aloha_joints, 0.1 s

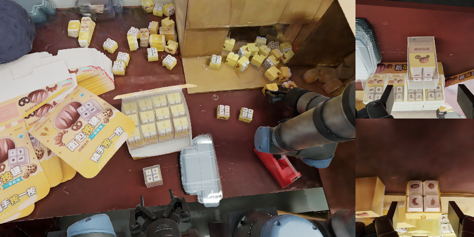R joints -102 -116 -144 34 103 -194, 485 -446 43, 71 8 -70, -11 99 0, 58. L joints -163 -72 -153 -35 135 104, 137 24 122, 71 9 -69, -12 99 1, 72. Camera 72 3 747, 42 -9 -90, -10 -99 5
[-2.844, -1.255, -2.673, -0.607, 2.357, 1.814, 0.82, -1.779, -2.027, -2.508, 0.596, 1.794, -3.385, 0.66]

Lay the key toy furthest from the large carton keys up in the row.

[-2.844, -1.255, -2.673, -0.607, 2.357, 1.814, 0.82, -1.769, -2.069, -2.486, 0.617, 1.788, -3.379, 0.66]
